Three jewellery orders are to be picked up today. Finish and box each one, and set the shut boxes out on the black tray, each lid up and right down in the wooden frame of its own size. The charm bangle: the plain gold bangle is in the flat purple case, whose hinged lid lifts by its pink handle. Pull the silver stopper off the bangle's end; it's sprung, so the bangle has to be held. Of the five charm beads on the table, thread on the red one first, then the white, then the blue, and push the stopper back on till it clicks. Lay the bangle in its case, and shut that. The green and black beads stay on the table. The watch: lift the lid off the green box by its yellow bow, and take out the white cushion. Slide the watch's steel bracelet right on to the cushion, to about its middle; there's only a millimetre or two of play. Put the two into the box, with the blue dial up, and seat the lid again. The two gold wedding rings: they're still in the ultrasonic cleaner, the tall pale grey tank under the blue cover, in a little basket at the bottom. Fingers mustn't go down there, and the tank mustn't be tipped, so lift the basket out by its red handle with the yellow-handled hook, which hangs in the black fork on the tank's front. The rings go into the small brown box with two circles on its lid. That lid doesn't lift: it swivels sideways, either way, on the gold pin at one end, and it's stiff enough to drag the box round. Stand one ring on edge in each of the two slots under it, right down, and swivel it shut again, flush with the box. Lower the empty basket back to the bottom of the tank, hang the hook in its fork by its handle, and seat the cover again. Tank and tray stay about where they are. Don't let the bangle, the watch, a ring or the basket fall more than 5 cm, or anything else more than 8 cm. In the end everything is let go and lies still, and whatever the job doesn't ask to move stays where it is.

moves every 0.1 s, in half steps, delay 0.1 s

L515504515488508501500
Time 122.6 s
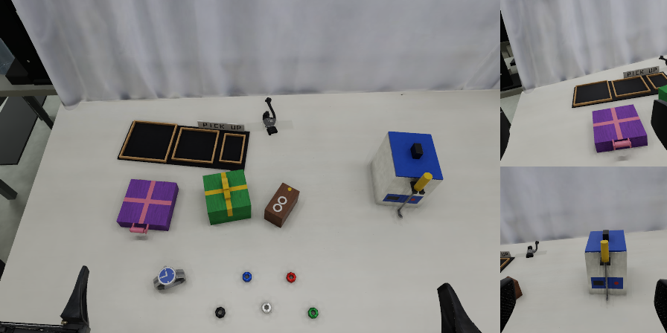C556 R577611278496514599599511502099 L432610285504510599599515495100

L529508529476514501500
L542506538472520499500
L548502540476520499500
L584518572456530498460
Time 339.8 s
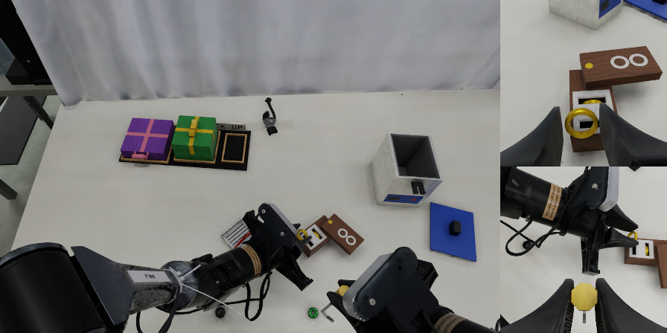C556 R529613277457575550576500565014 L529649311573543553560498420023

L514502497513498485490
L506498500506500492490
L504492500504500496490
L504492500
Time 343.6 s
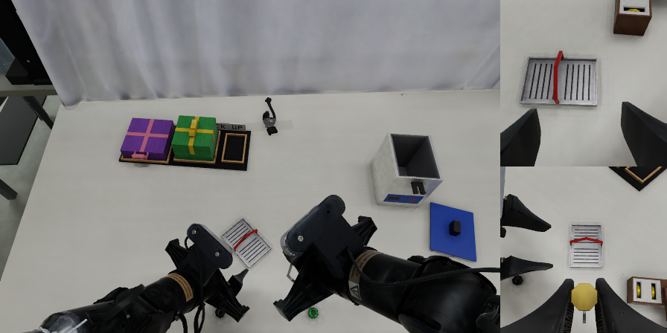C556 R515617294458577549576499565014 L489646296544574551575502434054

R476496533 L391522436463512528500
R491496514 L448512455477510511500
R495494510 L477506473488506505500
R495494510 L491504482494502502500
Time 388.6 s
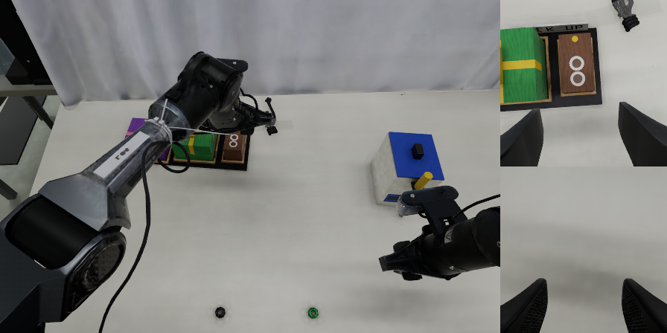C556 R568636293499599517599499513053 L492627359503591541600500491050

hold
hold
hold
hold
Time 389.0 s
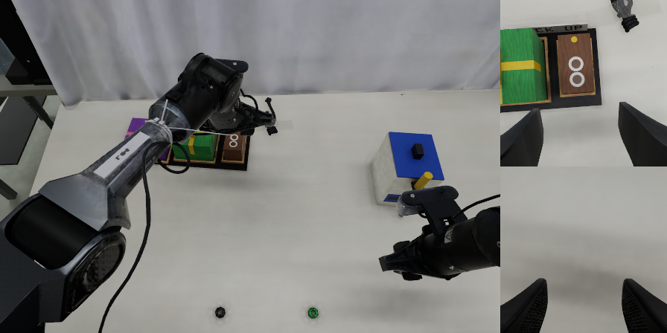C556 R568636293499599517599499513053 L492628359504591541600500491050

hold
hold
hold
hold
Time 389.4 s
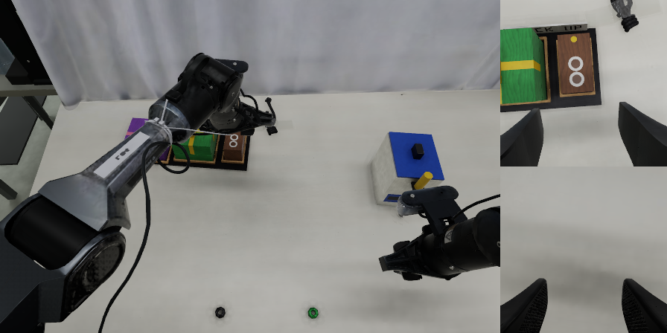C556 R568636293499599517599499513053 L493628359504591541600500491050

hold
hold
hold
hold
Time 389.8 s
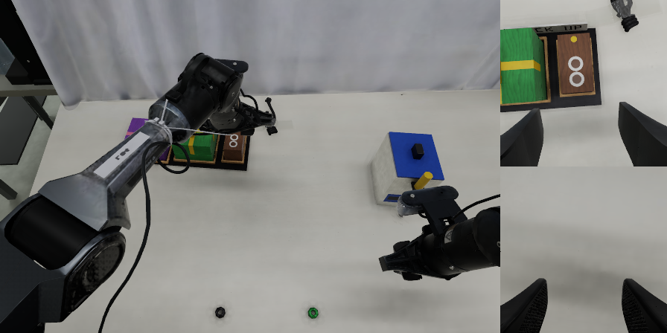C556 R568636293499599517599499513053 L493628359504591541600500491050

hold
hold
hold
hold
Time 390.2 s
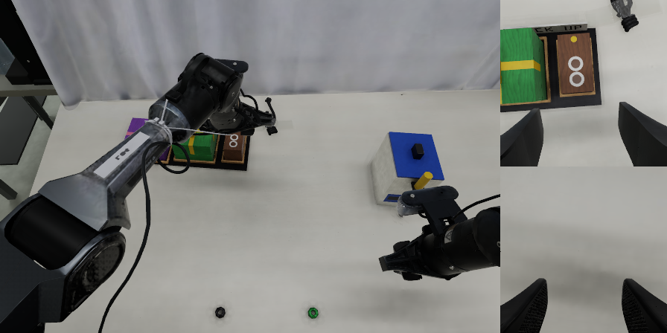C556 R568636293499599517599499513053 L493628359504591541600500491050

done
